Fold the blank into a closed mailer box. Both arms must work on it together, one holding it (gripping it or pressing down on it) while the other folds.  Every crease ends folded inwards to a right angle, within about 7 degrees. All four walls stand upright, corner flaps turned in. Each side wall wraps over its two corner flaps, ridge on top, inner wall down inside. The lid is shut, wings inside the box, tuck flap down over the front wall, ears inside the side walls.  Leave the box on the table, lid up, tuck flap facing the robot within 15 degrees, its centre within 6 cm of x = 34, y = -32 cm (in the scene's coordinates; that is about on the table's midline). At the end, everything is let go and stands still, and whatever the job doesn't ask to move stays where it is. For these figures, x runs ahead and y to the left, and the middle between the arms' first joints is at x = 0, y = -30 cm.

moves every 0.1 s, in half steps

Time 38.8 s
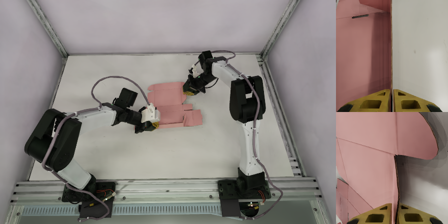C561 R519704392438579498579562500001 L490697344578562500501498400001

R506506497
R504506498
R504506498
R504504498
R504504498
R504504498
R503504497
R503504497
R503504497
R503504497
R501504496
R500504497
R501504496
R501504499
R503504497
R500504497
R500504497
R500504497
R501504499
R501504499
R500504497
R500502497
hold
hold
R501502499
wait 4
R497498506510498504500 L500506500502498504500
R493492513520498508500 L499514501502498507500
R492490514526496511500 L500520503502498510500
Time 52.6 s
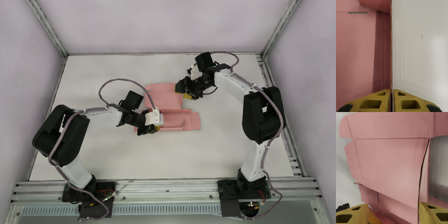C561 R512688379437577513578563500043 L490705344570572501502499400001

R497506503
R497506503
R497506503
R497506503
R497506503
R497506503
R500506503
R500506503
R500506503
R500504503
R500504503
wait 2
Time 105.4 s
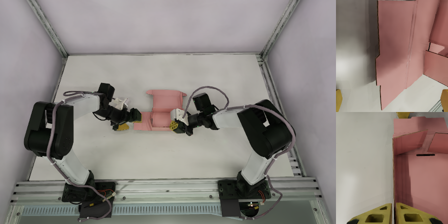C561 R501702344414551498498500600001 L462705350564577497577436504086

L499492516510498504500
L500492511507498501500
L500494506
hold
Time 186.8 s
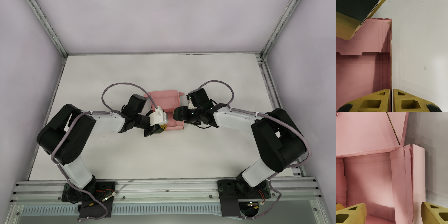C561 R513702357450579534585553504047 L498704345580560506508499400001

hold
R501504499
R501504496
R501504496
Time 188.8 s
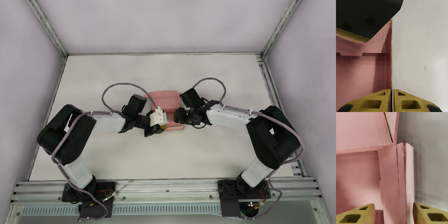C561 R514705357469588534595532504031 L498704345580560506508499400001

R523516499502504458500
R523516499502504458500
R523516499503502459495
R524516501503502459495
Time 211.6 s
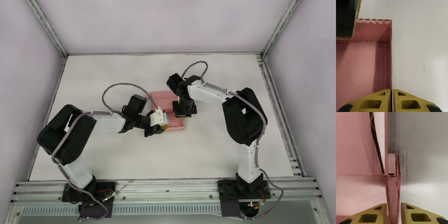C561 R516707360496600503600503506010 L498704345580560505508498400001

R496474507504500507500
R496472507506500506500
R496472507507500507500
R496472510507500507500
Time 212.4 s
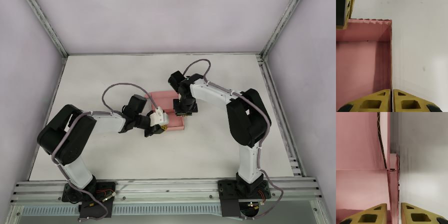C561 R516703360493600506600506506010 L498704345580560505508498400001

hold
R503502500500500489500
R507502498501502479500
R501502501502502483495
R501508499500502486495
R505518491494500486495
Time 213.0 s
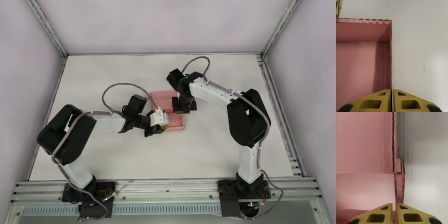C561 R515701362493599509600506506000 L498704345580560505508498400001

R508520491494502486500
R511520491494502486500
R511524488494502486500
R511524488494502486509
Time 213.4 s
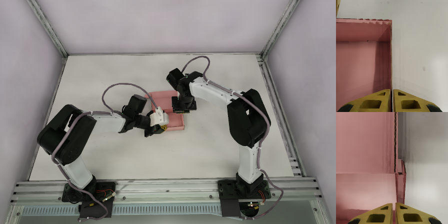C561 R515700362493599509600506506000 L498704345580560505508498400001

R511524488494502486500
R510522490494502486500
R508516494496502490500
R508512494497502494500
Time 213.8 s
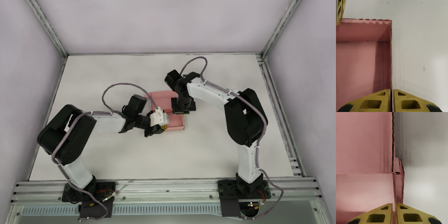C561 R515702362498600508600502506000 L498704345580560505508498400001

R507512496
R507510496
R507510496
R507510496
R507510496
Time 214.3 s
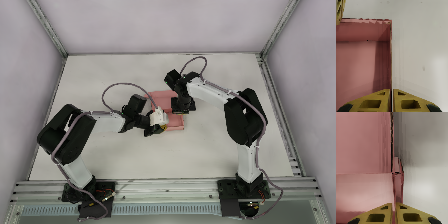C561 R515702362498600508600502505000 L498704345580560505508498400001

R508504491494500494514
R512500487491500492507
R512500490493500493509
R508500491494498494505
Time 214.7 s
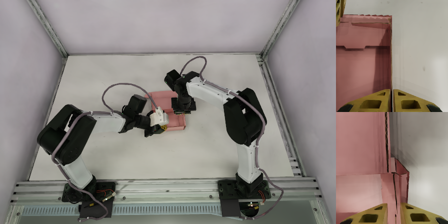C561 R516702362501600507600499505011 L498704345580560505508498400001

R505500491496498499513
R503498491494498500508
R500498492496498502505
R497498494
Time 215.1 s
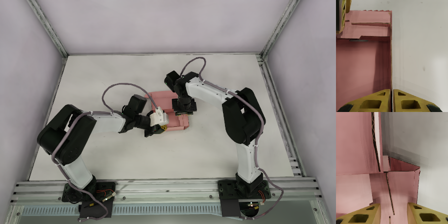C561 R517703361504600506600496505022 L498704345580560505508498400001

R493500499500498506500
R494504500502498507500
R494504500502498507500
R493506499500498506500
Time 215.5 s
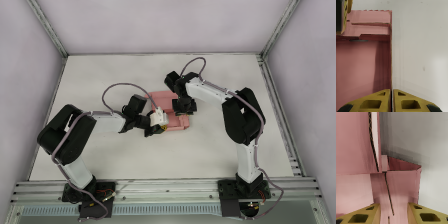C561 R518703361504600505600496505022 L498704345580560505508498400001

R494510497500498506500
R494510497500498506500
R494510497500498506500
R494508497500498506500
R494508497500498506500
R494508497500498506500
R494508497500498506500
R494508497500498506500
R494508497500498506500
R492492500504498510500
R487476502510498512500
R483470503509496528509
R479464505509494542509
R480460506508494555513
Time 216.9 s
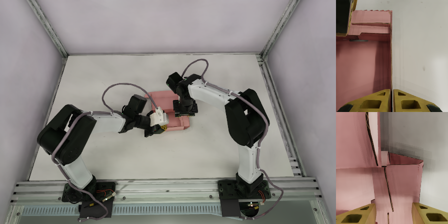C561 R518703359498600506600502506032 L498704345580560505508498400001

R479454510506494564509
R479448516507494568514
R475442520512492569509
R475444520516494559507
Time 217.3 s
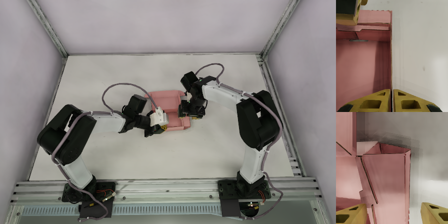C561 R522704357478598500598522501047 L498704345580560505508498400001

R472444523518494548500
R474448525519494541500
R479452525519494535500
R486454523518496531500
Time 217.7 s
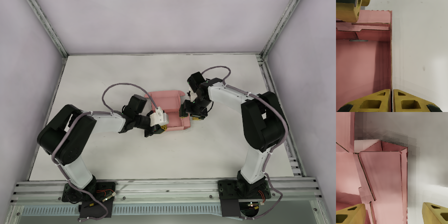C561 R522704357469595500595531501049 L498704345580560505508498400001

R486452523519498529500
R482448524519496526500
R478448523520496525500
R475446526522494524500
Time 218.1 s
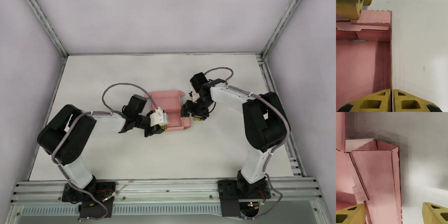C561 R523705357466594499594534499049 L498704345580560505508498400001

R477448525520494522500
R477448525520494522500
R478448523520496522500
R481454523519496518500
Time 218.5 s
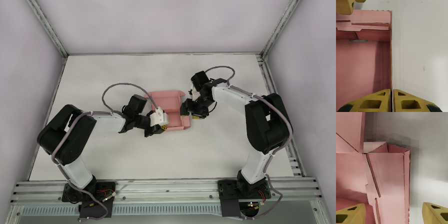C561 R522701358461592503592539502049 L498704345580560505508498400001

R486468517513498512500
R490486510507498507500
R496498504
hold
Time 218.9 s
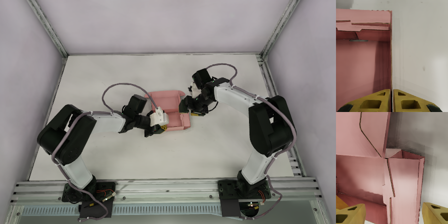C561 R520698360457590507590543505049 L498704345580560505508498400001

hold
R503502500
R504502498
R504502498
R503502497
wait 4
R499512504502500504500
R497522509503500511500
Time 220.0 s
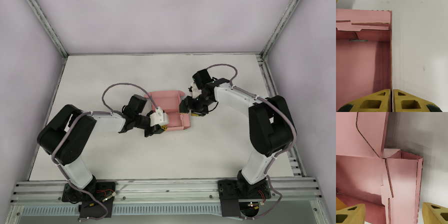C561 R520699360457590507590543505049 L498704345580560505508498400001

R492526509502500513500
R485524507499502513500
R469514506499500510500
R465512502497502509500
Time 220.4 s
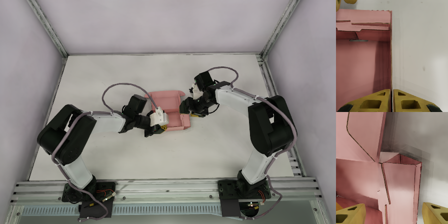C561 R520701361453588509588547505049 L498704345580560505508498400001

R466514498496502504500
R466516495494502503500
R466518492493500502500
R469518495493500502500
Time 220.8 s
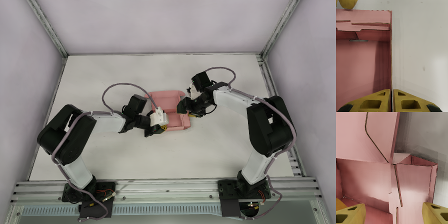C561 R517700361452587510588548505049 L498704345580560505508498400001

R472518498493500502500
R473518499494500500500
R472518501
R475516503
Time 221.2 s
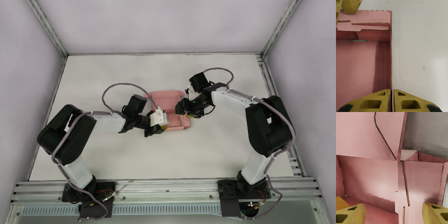C561 R515700359451587509587548505049 L498704345580560505508498400001

R479516505
R483516506
R483516506
R485516507
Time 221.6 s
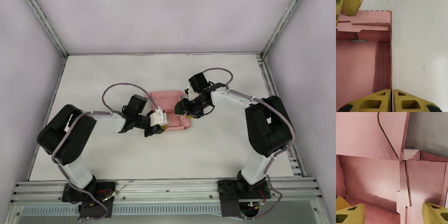C561 R514700359451587509587549505049 L498704345580560505508498400001

R485516507
R486514506
R490516502
R494516500
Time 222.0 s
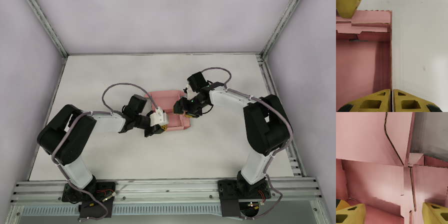C561 R513700360451587508587549504049 L498704345580560505508498400001

R496516499
R496516499
R496516499
R498498493496498499500
R500482489494496497500
R517478491494494497500
R535474492496494499500
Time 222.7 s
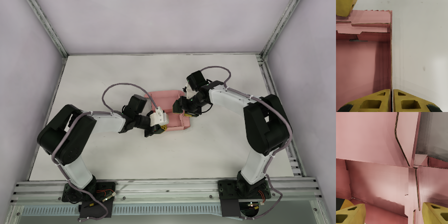C561 R512699361451587508587549505049 L498704345580560505508498400001

R556482493
R568484496497498500500
R556482493
R534482488499498501500
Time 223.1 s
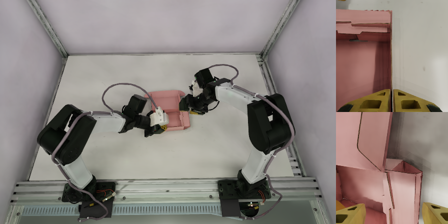C561 R520699363452587509587548504049 L498704345580560505508498400001

R515482484500498503500
R510492484
R510504484
R508506486503498503500
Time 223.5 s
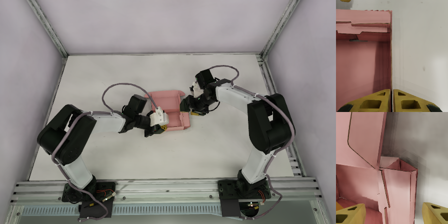C561 R521701362452587507588548504049 L498704345580560505508498400001

R507506490503498503500
R505504491
R507504493503498503500
R507508490500498503500
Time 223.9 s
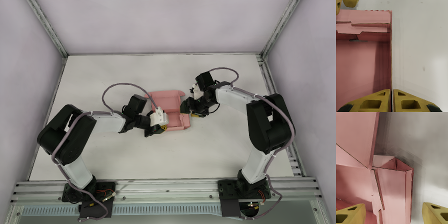C561 R521703361452587508588548504049 L498704345580560505508498400001

R508510488
R507508490
R507506490
R507502493
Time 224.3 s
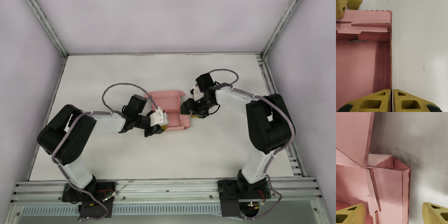C561 R521704361452587508588548504049 L498704345580560505508498400001

R507500493
R507500493
R507500493
R507500493
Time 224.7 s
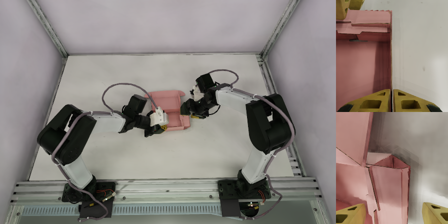C561 R521704360451587507587549504049 L498704345580560505508498400001

R506498497
R503496500
R500492500
R500494500
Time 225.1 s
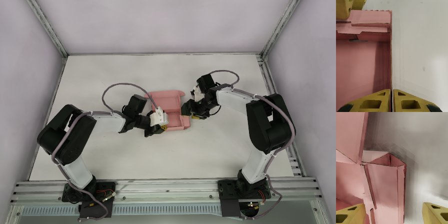C561 R522705360451587507587549504049 L498704345580560505508498400001

R500494500
R500494500
R500494500
R500494500
R500494500
R500496500
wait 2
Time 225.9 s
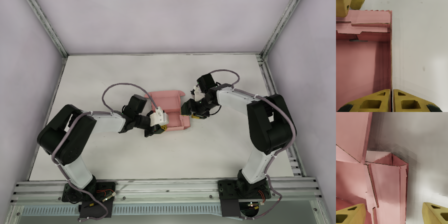C561 R522704360450587507587549505049 L498704345580560505508498400001

hold
R487500499499502499500
R475500501499504499500
R473500502
R469500504
R468500508
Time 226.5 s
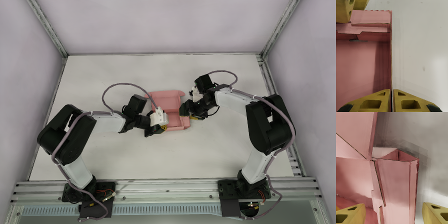C561 R519704359450587506587550503049 L498704345580560505508498400001

R468500511
R475500515
R476500516
R476500519504502496500
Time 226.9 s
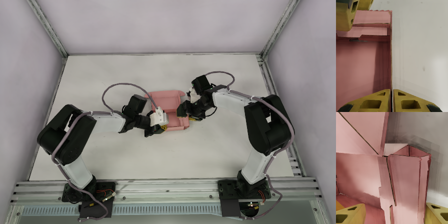C561 R516704357450586505586550503049 L498704345580560505508498400001

R474498519
R475496520504500496500
R481500517503502494500
R486506514501502493500
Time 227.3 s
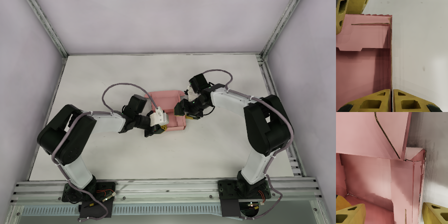C561 R514701358448585506586551505049 L498704345580560505508498400001

R489512512500502494500
R492512512500502494500
R493512513500502494500
R493512513501502493500
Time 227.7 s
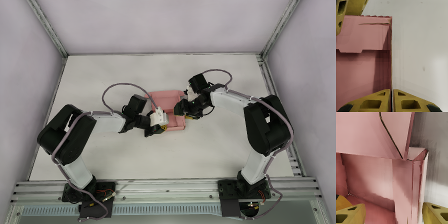C561 R513701358448585506586551505049 L498704345580560505508498400001

R493512513500502494500
R496514510498502493500
R499514504497502494500
R501510501
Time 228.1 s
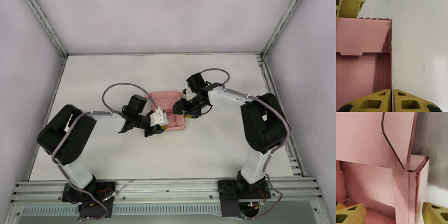C561 R512703360450587507587549504049 L498704345580560505508498400001

R501504499
hold
hold
R501502496
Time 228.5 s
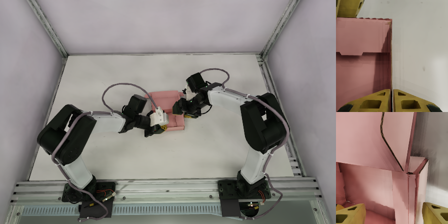C561 R512703360451587507587549504049 L498704345580560505508498400001

R501502496
R501502496
R508506494498502487500
R517510494499502475500
R517510497501502470495
R518510498499502469495
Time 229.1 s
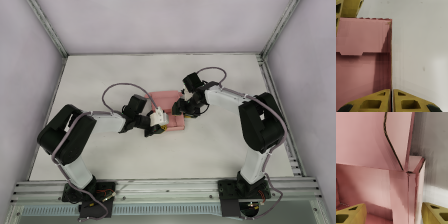C561 R512703360459591508591541505047 L498704345580560505508498400001

R520512497499504469494
R518512495499504469500
R518512495499502469500
R517510497499502469500
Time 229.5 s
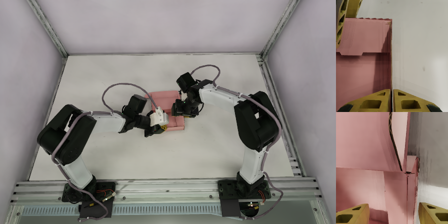C561 R513704360470595508595530505043 L498704345580560505508498400001

R518510498501502470494
R520510497501504470494
R518510495501502470494
R514510497501502473500
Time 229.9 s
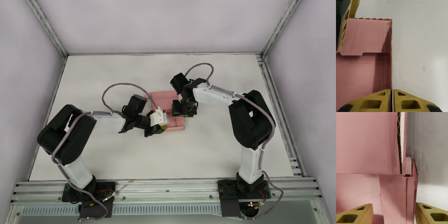C561 R513705360484598509599516506035 L498704345580560505508498400001

R513510498499502477500
R510508498500502483500
R510506498500502486495
R511504497500502489495
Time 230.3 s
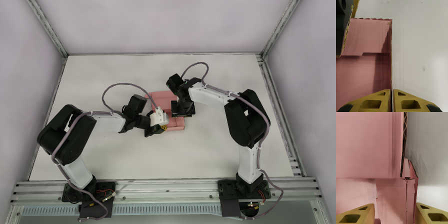C561 R513706361491599509599508505031 L498704345580560505508498400001

R511502497500500489492
R511502497500500489495
R511500497500500489492
R511500497500500489495
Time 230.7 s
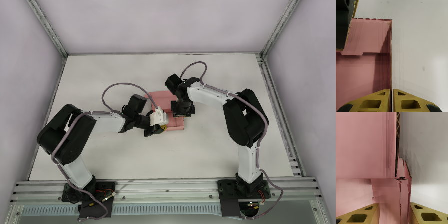C561 R514706361495599510600504506022 L498704345580560505508498400001

R511498497500500492492
R508496497500500492495
R508496497500500494493
R507494498
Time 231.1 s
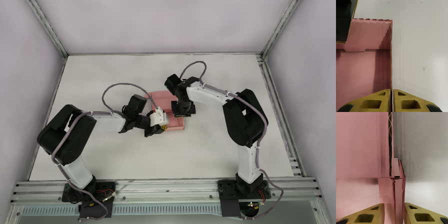C561 R515706361498600510600501506013 L498704345580560505508498400001

R506494497500500497495
R504494498
R504492498
R501492499
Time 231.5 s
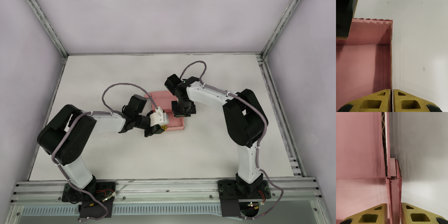C561 R516706361499600510600500506009 L498704345580560505508498400001

R501492499
R501492499
R501494499
R501494499
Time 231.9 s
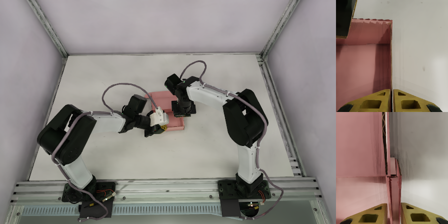C561 R516705361500600510600500506009 L498704345580560505508498400001

R501496499
R501496499
R501496499
R501496499
R501496499
R501496499
hold
R500496500
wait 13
R500496500
R500494500
R500496500500500500495
